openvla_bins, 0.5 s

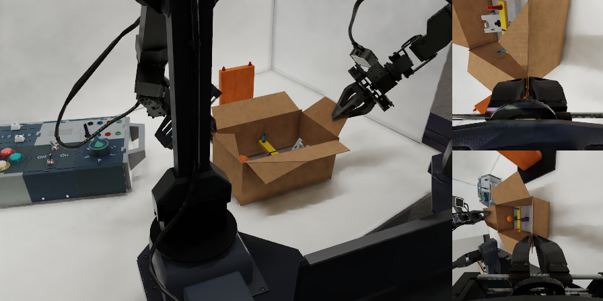R 257 -83 903, -71 61 36, 66 38 65, 2. L -34 -43 845, 46 30 84, -68 72 12, 2. Camera 586, 0 -83 -56

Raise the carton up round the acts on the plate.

127 127 127 128 128 128 0 127 127 129 129 128 128 0
